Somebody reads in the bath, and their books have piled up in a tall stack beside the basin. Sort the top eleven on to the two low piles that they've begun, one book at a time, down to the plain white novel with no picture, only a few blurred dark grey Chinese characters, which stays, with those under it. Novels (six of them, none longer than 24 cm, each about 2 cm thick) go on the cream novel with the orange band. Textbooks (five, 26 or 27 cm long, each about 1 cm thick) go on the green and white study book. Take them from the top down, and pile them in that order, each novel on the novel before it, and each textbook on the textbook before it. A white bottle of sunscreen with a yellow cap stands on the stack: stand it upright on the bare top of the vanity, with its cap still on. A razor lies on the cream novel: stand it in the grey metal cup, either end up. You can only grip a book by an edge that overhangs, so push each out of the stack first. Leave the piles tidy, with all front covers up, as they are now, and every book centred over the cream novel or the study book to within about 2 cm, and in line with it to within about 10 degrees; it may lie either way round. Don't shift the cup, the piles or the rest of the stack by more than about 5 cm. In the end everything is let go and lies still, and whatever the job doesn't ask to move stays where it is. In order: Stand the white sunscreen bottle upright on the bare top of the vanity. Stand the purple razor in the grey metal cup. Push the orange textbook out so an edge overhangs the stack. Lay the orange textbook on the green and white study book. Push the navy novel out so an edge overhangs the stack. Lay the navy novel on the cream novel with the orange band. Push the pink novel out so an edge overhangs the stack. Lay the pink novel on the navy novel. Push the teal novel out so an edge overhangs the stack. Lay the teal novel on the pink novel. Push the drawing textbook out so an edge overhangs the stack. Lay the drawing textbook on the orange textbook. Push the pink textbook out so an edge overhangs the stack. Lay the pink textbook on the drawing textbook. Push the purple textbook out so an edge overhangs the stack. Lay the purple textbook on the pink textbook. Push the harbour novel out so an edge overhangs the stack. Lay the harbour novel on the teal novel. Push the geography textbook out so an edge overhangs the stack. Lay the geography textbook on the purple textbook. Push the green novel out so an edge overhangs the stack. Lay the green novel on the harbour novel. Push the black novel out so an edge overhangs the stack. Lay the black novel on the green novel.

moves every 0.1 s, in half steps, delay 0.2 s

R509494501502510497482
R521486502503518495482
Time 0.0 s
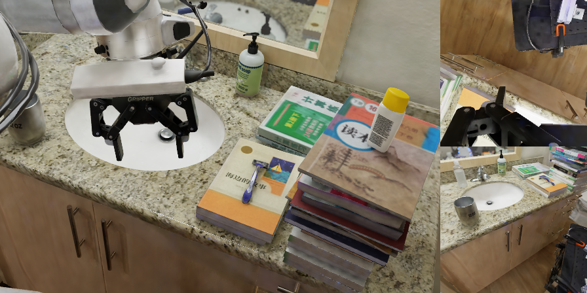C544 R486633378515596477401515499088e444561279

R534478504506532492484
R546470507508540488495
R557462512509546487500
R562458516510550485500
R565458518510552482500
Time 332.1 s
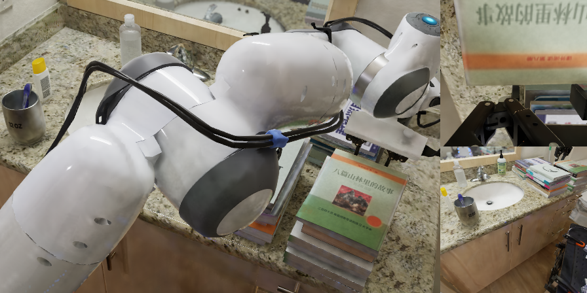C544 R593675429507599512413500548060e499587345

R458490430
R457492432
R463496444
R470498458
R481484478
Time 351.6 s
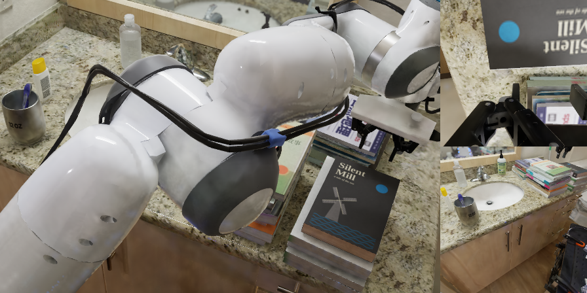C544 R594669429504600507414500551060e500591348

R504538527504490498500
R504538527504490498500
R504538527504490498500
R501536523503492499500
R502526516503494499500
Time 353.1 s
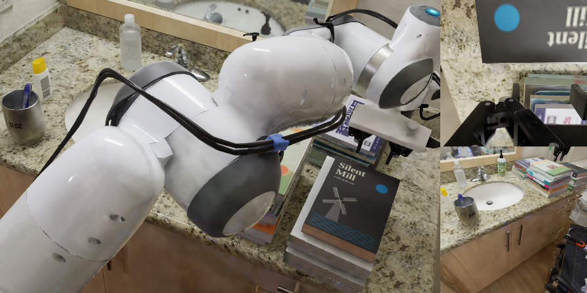C544 R595674433505599509412500547060e501593349

R498500496
R496500495
R495500497
R495500497
R495500497
R497500498
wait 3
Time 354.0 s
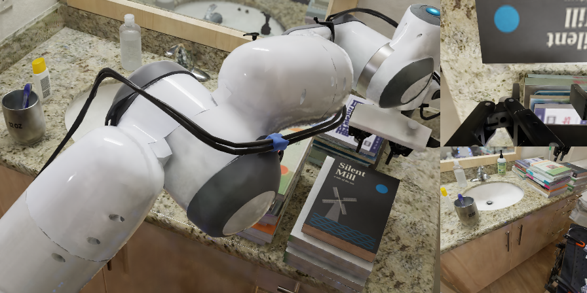C544 R595674433505599509412500547060e501593349

hold
R499514497
R498528496
R497538493
R498544492
R497534483
R492522476
R484508463
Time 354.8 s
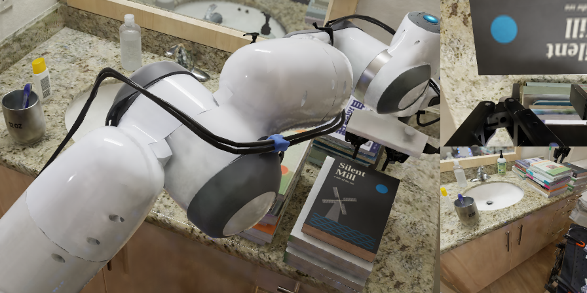C544 R593679431503600508412499547060e501592348

R475498452
R468492444
R463492436
R458494433
R458496433
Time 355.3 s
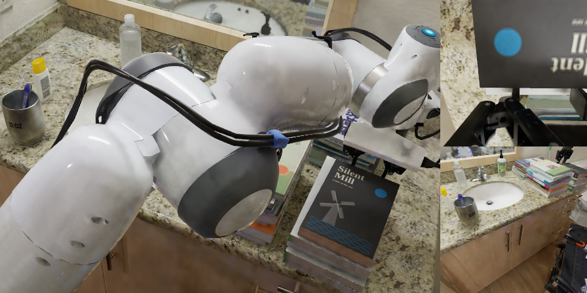C544 R591680424504600509412499547060e499586344

R462500445
R468502459
R480490479
R489478495
R498450511504502498500
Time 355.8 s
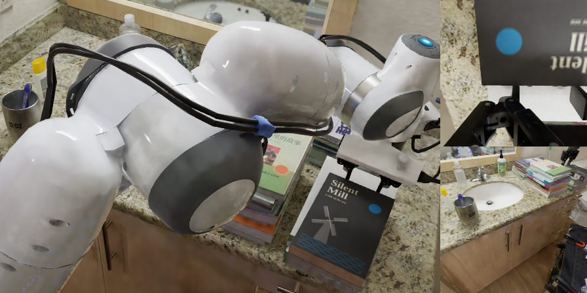C544 R586678415503600508412499547060e494578339

R502426518506504502500
R491432499515514510500
R481442478522522517500
R473464455528530524500
R464482439531532526500
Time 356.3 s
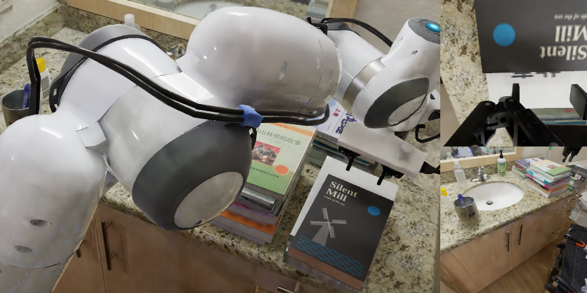C544 R585668415501599514415493552060e490574336

R454490432531534526500
R448492434531534526500
R447490435529534525500
R446488437530534523500
R446488437530534523500
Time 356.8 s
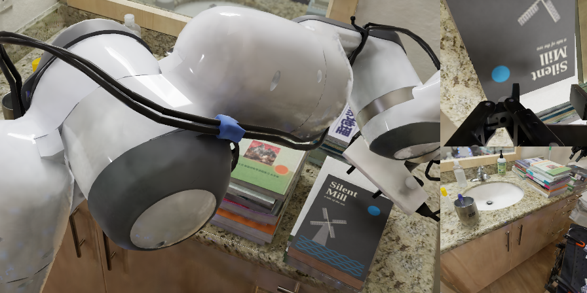C544 R579665403487593536432466565060e485569327

R447488435529534525500
R446490434529534525500
R448490434529534525500
R450492432529534525500
R451494430529534525500
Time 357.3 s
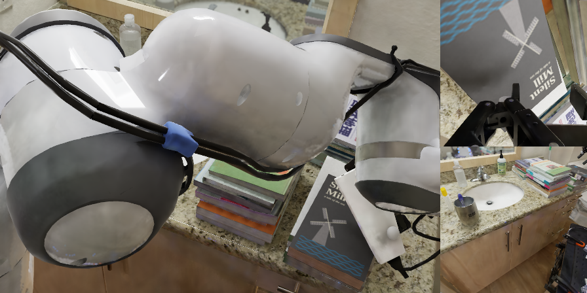C544 R571663391483580558455441567060e478563320

R452496431530534523500
R454498432533532522500
R456500434534532521500
R458504433537532520500
R462510435538530519500
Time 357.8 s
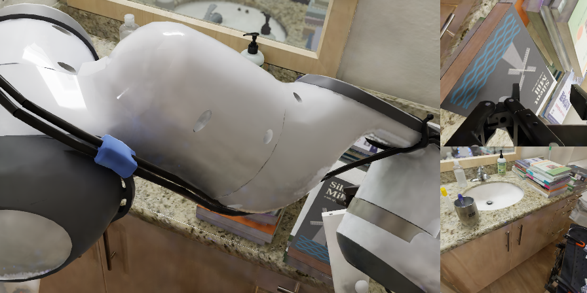C544 R564661379487561578480421558060e471560315

R466516436540528515500
R473524440541526511500
R479532445543526508500
R486544449545524504500
R492556451547524505500
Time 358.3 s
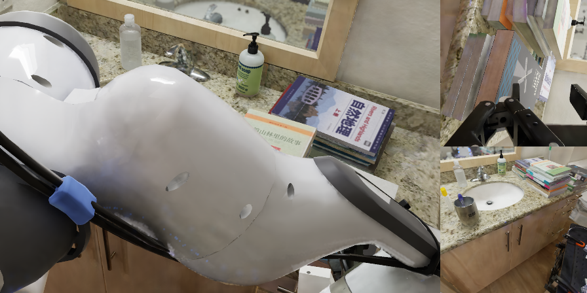C544 R559662367499537593496407537060e471560310

R500576457547522503500
R507592461545522501500
R513592487538518501500
R519588511530512501500
R519562540519506503500
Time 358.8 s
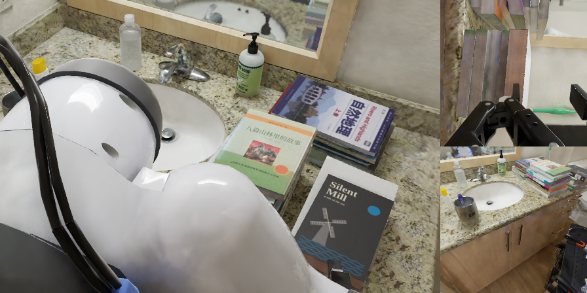C544 R558672358515509598499400509060e482565304

R522536556511500502500
R520516552503496502500
R516506555501494503500
R514506551499494502500
R512510547498494503500
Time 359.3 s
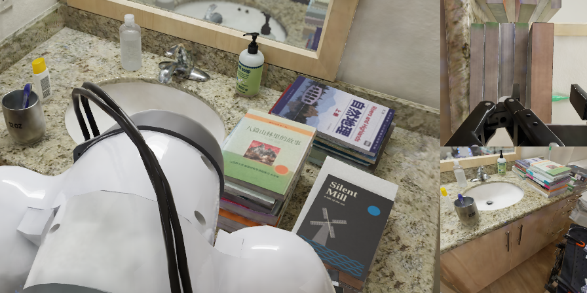C544 R560678364520499598498400500060e492572301

R509516540497494505500
R507518536497496505500
R509520533494496505500
R509522533494496505500
R508522534494496505500
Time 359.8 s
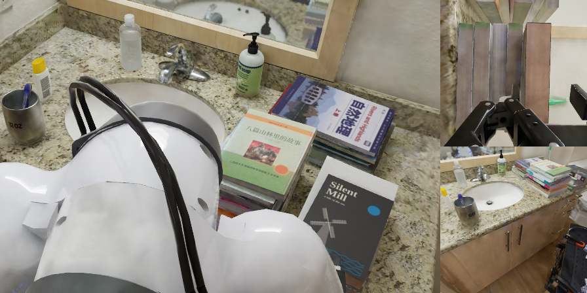C544 R562676369519498598497400498060e493572303

R508522534494496505500
R507522532494496505500
R506522526494496505500
R505522521494496505500
R506522516494496505500
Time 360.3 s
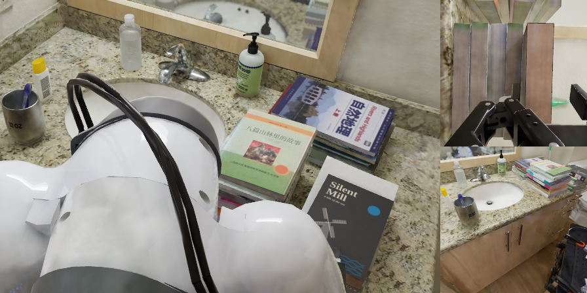C544 R562676373519498598497400498060e493572305

R506522516494496505500
R504520515496496507500
R502514511498498506500
R502510504
R501506498
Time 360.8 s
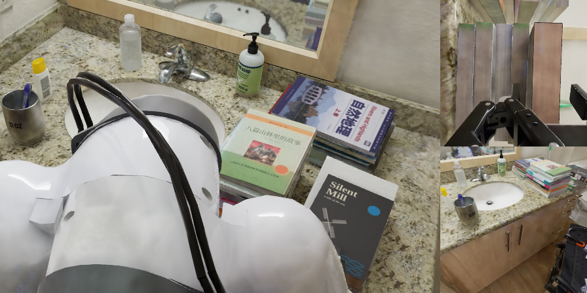C544 R563678375518501598499400501060e493573305

hold
hold
R499496497
R499496497
R499496497
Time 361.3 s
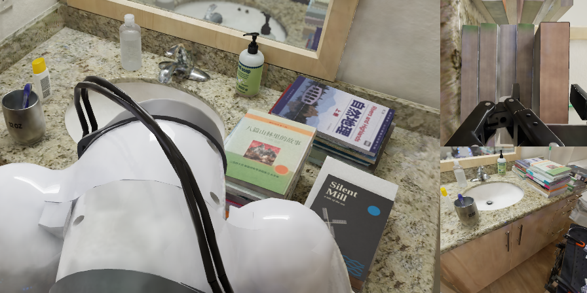C544 R563679375518501598500400501060e494574305

R499496497
R499496497
R499496497
R499496497
R499496497
R498496499
R498496499
R498496499
R497496501
R497498501
R497498501
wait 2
R496500499500500500460
R496500499500500500460
R496500499500500500460
R496500499500500500460
R496500499500500500463
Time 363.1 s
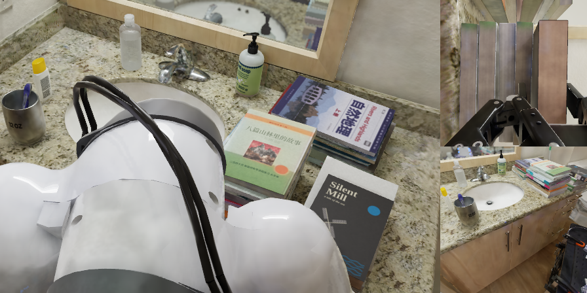C544 R563679375518501598500400501036e494573305

R497504501499500502471
R497504501500500500471
R497504501500500500471
R497504501
R497504501
R497504501
R497504501
R496480499
R492456497504500498490
R489422509
R490386522
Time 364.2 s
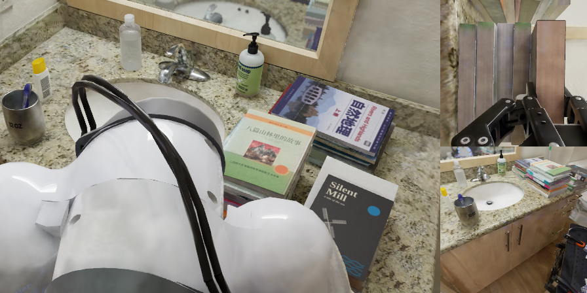C544 R563678375518500598500400500028e492572306

R490354547504498498490
R490336568
R490366561
R484372566498498499490
R481376567496500499490
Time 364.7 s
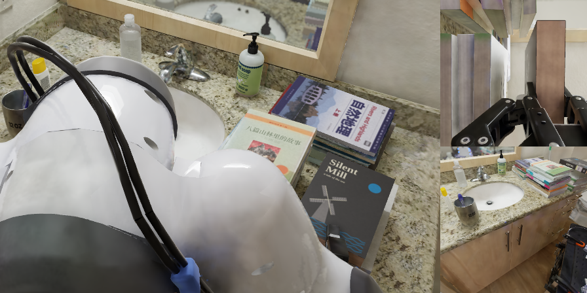C544 R560662381516500599500400500028e481565310

R466372571494500501490
R450366577492498502490
R430390571491498503490
R420416561491498503490
R416440552491500503490
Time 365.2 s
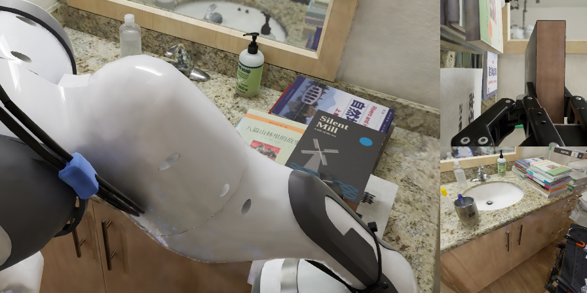C544 R551644395512506599503400506028e460557315

R421462553493500503490
R426472556494500501490
R431474562
R436486565497500501490
R443496566
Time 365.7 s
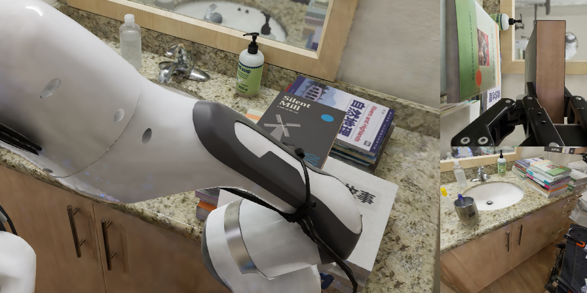C544 R536643403510513599505401512028e444555318

R455498556
R475508544501502498490
R493512532
R508514524503502495490
R514512522504502493490
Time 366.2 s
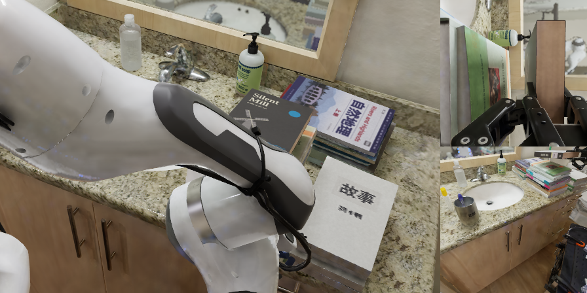C544 R525649411509516598508402516028e440555319

R519510522506502495490
R520506523506500495490
R519500525506500495490
R521496526506500495490
R523492527507500493490
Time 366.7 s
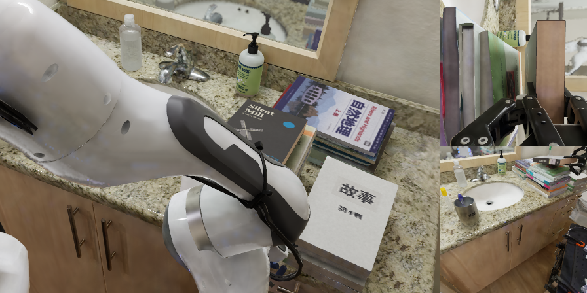C544 R524655411509518598508402517028e443555319

R524490528507500493490
R523490527508500496490
R524488526508500496490
R524486526507500497490
R522486525507500497490
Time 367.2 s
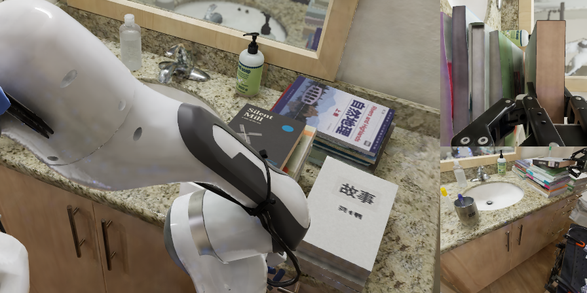C544 R525657411510517598507402516028e446555320

R522486525505500496490
R522486525505500496490
R521484522505500496490
R516486518
R511486512
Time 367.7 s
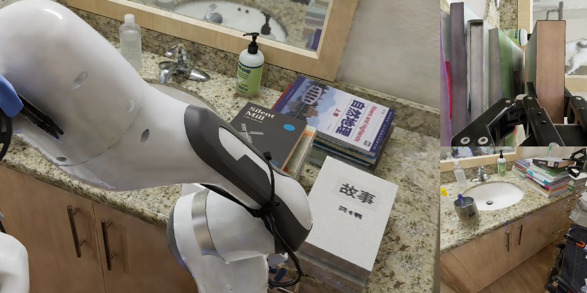C544 R526657412510516598507401515028e448555320

R504490505
R497492501
R495496497
R495496497
R495496497
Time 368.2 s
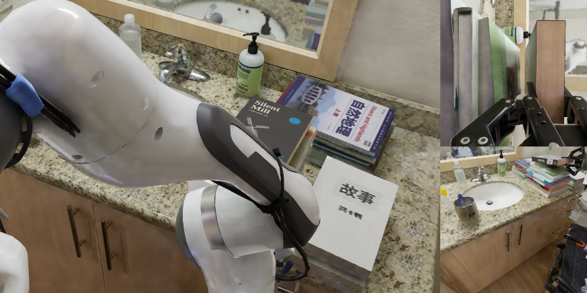C544 R528656414510514598506401514028e450555320

R494492501491498496531
R496488507481498492531
R495492504466498494531
R494500501452498499523
R493506496443498505513
R496510488441500506500
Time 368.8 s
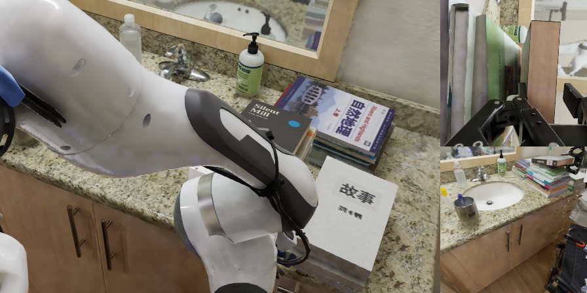C544 R528655416510524597502403523056e445555320

R496512466448502506500
R498514446458504505500
R500506422463504504500
R498498407466504504500
R498458397466506504500
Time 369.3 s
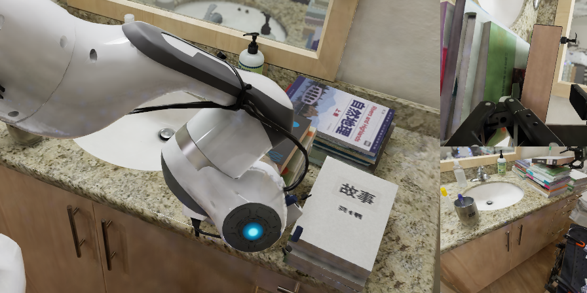C544 R526654414507549587503413549060e432556319

R495418393466506504500
R490388390473506504500
R484378388483506503500
R485400398489506502500
R488426407492506504500
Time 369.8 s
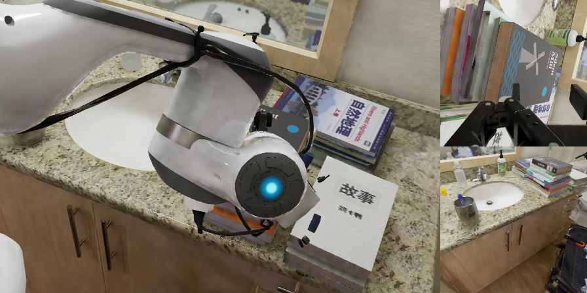C544 R526638399507562578503421562060e417559314

R492468434491504506500
R495500453493504507500
R500520468493502507500
R502528475492502509500
R502530475492502509500
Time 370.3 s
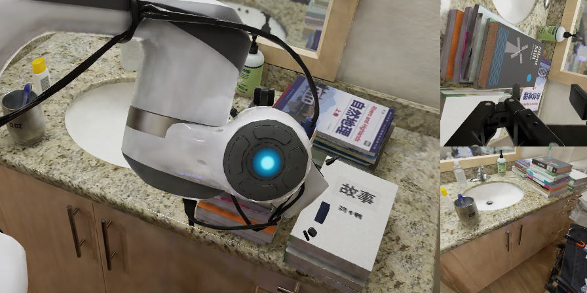C544 R524625391509562578503421562060e405564311

R504530476493502507500
R505524479494502505500
R505518486
R502508494
hold
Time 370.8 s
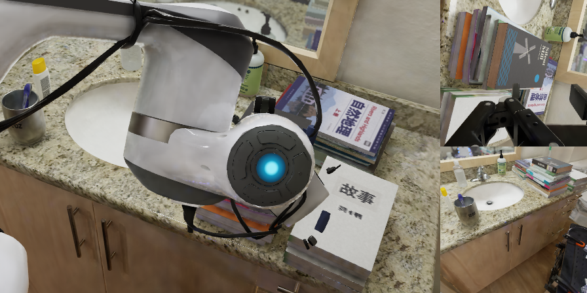C544 R525629388507565576506424564060e405563312

hold
R501496503
R501496503
R501496503
R501496503
R501496503
R501496503
R501496503
R501496503
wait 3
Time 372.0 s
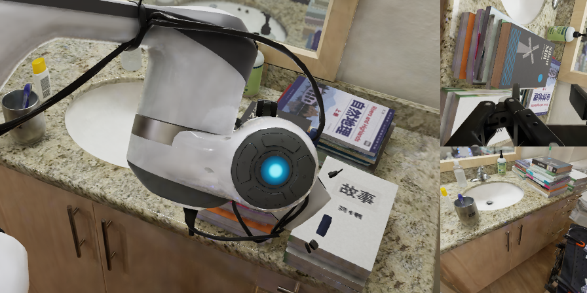C544 R525629388507565576506424564060e406563312

hold
hold
hold
hold
hold
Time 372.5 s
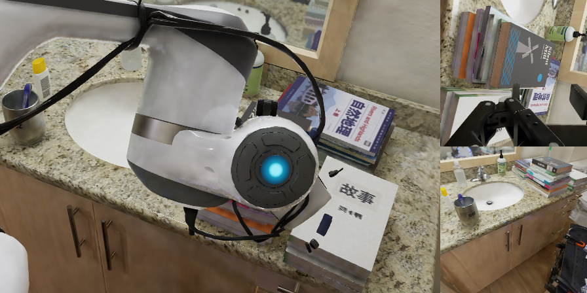C544 R525629388507565576506424564060e406563312

hold
hold
hold
hold
hold
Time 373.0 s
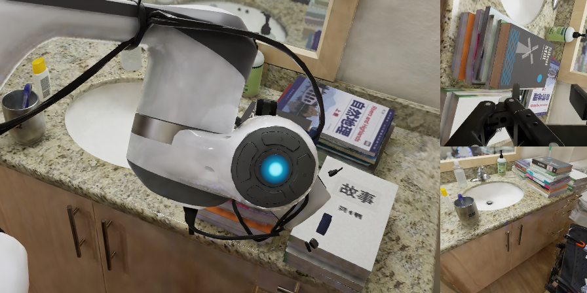C544 R525629388507565576506424564060e406563312

hold
hold
hold
hold
hold
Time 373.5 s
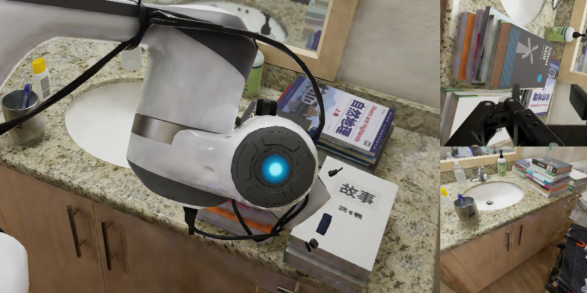C544 R525629388507565576506424564060e406563312

done
